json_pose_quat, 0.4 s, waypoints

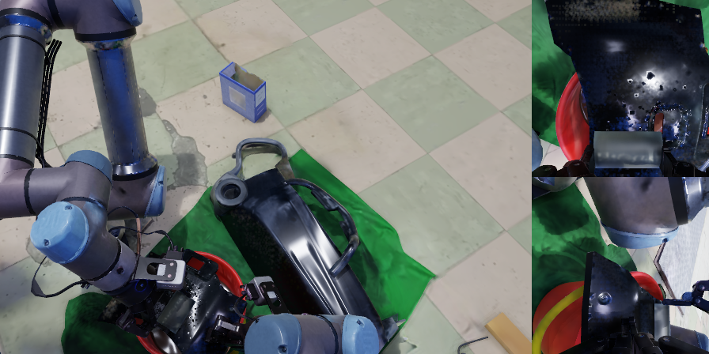R 183 -102 234, -59 49 -64, -50 41 77, 0. L 134 -35 241, 34 -24 -91, 80 59 14, 66. Camera 175 -364 1121, 22 51 -83, 92 -39 0
{"right": {"position": [0.183, -0.102, 0.234], "rotation": [0.177, 0.386, -0.820, -0.384], "gripper": 0.000}, "left": {"position": [0.134, -0.035, 0.241], "rotation": [0.208, 0.453, 0.866, -0.027], "gripper": 0.066}}

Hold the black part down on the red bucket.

{"left": {"position": [0.129, -0.038, 0.241], "rotation": [0.210, 0.454, 0.865, -0.022], "gripper": 0.026}}
